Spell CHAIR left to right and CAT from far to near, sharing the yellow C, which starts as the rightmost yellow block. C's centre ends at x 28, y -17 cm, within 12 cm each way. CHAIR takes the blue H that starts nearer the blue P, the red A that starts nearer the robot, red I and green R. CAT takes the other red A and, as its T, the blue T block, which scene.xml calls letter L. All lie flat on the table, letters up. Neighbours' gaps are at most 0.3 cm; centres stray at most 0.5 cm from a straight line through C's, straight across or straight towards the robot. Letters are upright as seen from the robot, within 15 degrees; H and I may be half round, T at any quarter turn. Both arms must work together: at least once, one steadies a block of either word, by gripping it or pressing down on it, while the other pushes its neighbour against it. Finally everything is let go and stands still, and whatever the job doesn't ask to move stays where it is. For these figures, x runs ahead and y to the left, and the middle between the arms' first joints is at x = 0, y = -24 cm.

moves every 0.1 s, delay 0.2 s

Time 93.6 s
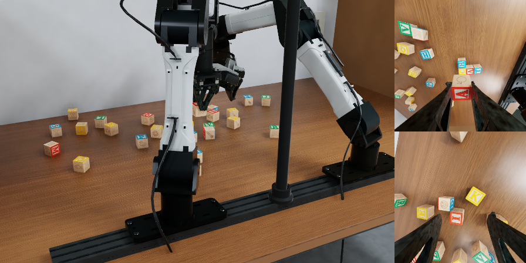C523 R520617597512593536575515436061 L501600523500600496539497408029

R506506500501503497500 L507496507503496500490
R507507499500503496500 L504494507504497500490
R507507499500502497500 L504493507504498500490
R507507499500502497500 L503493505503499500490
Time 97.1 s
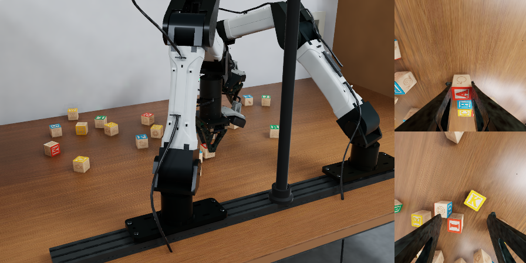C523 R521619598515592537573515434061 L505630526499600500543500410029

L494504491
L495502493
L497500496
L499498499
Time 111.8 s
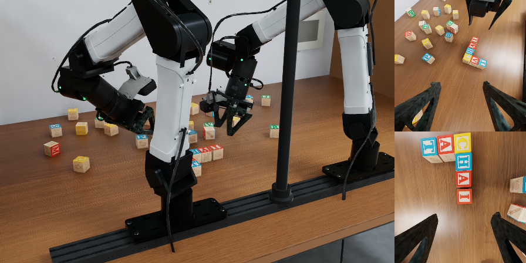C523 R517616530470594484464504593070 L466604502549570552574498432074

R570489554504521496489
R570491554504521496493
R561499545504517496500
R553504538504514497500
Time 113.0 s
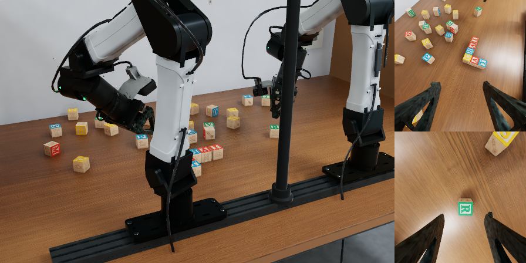C523 R554618559475597501510502599054 L466604502549570552574498432074

R506505500
R506505500
R505504499
R502502500
hold
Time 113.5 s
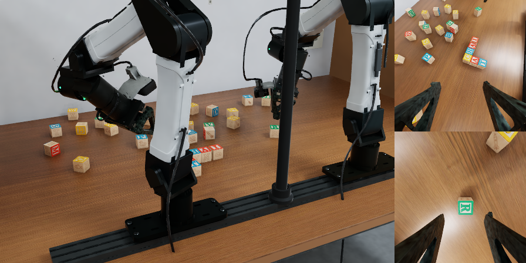C523 R555619559475597501510502600054 L466604502549570552574498432074

hold
hold
hold
R501504500
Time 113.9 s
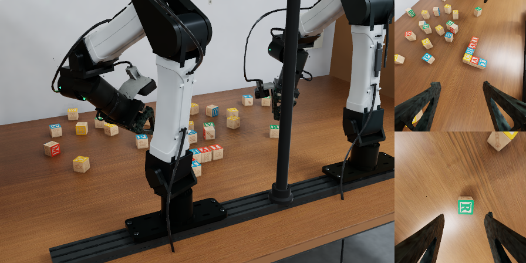C523 R556619559475597501509501600054 L466604502549570552574498432074

R501507500
R502515500
R501521500
R502525500
R501526499
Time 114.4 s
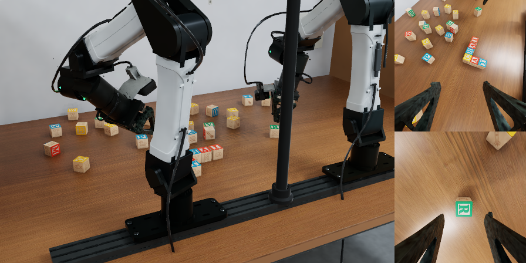C523 R556622560475597502509500600054 L466604502549570552574498432074

R500520500
R500515499
R500508500
R500504499
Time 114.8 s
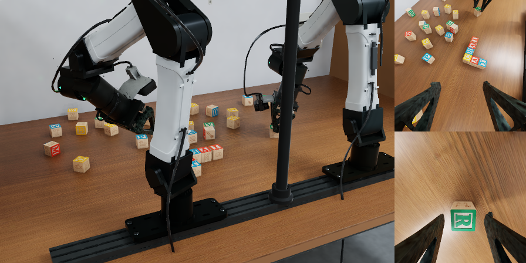C523 R556630561475597502509501600054 L466604502549570552574498432074

R500502499
hold
hold
R500502499499501500464
R499502499499501499464
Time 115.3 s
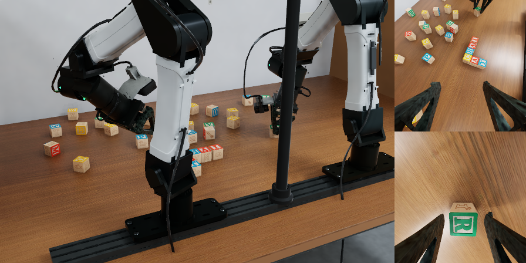C523 R556631561475597501509501600054 L466604502549570552574498432074

R497494505501501501483
R494485511504501502489
R494474511504501502489
R494463510504501502489
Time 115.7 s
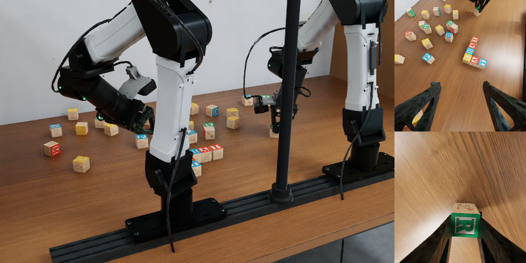C523 R556631561475597501509501600030 L466604502549570552574498432074

R494454509504500502490
R494448508505500503490
R485457499505496503490
R477468489504492502490
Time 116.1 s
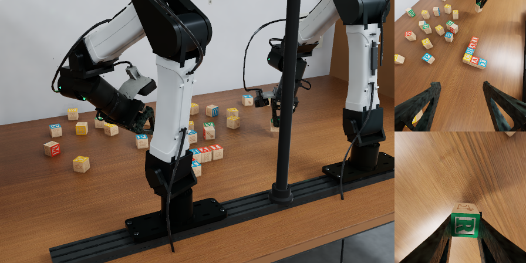C523 R556625560477597499509503600030 L466604502549570552574498432074

R460482472502484502490
R446489460502478501490
R437489452502474502490
R435489447502473502490
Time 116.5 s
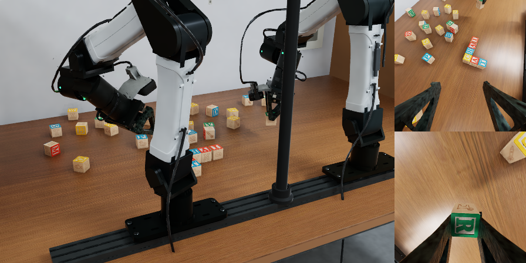C523 R549619554477597496497503600030 L466604502549570552574498432074

R441495455501477502490
R449501462501481502490
R466510476500488501490
R475514487501493502490
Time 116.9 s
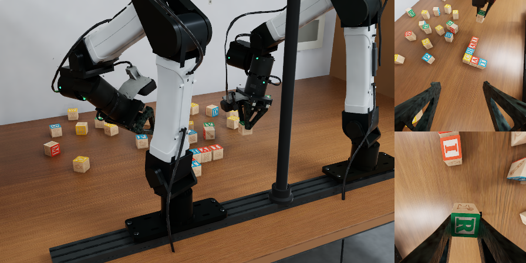C523 R530620537480597489465503594030 L466604502549570552574498432074

R484511496501498502490
R491509497
R496505496
R498503495
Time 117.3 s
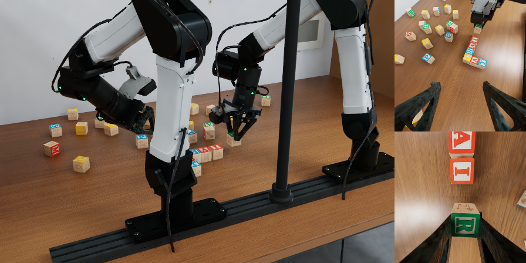C523 R523625533479597488457502590030 L466604502549570552574498432074

R498501495
R497500496
R497500496
R497500496
R498499497
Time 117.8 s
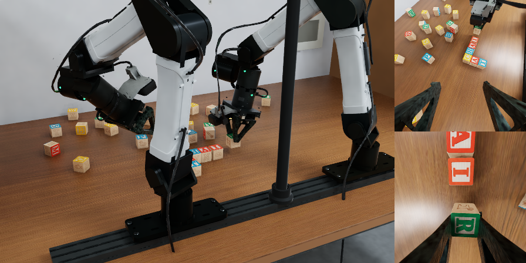C523 R523626533479597488457502590030 L466604502549570552574498432074

hold
hold
hold
R497500499
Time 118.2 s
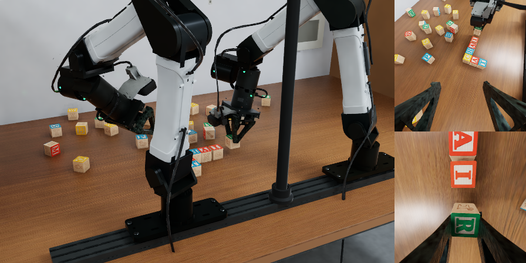C523 R522626532480597488457502590030 L466604502549570552574498432074

R496502498
R492505496
R490507495
R488508494
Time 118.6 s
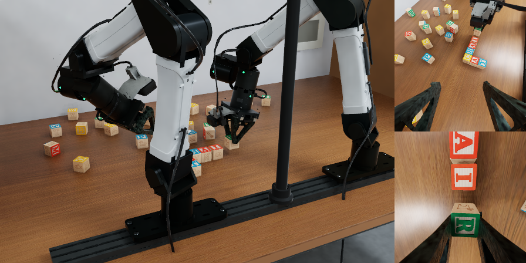C523 R521627531479597488457502590030 L466604502549570552574498432074

R487508495
R488505497
R489502499
R491498502
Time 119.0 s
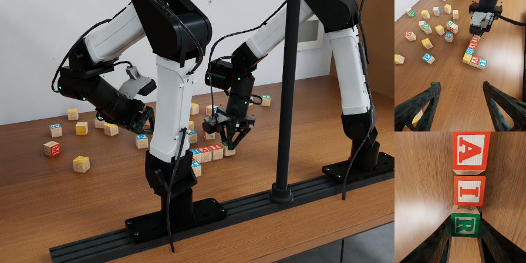C523 R519630528481597487457503590030 L466604502549570552574498432074

R492497503
R493497503
R493497503
R493497503
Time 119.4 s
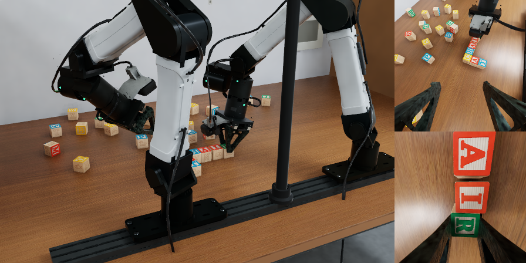C523 R518631528481597487458504590030 L466604502549570552574498432074

R493497503
R495497503
R496497502
R498498502
